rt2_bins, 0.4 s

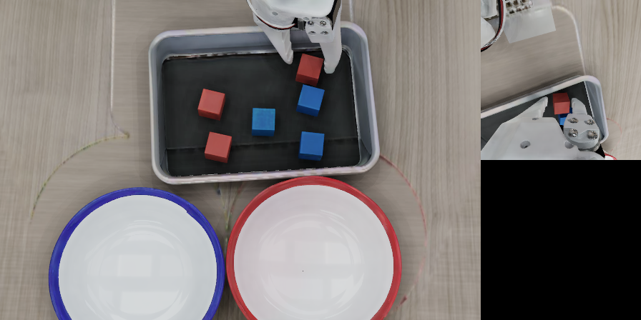R 129 57 24, 25 10 -96, 24 96 17, 27. Camera 375 -2 628, -24 0 -97, -1 100 0

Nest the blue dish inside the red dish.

0 137 111 146 133 120 95 194
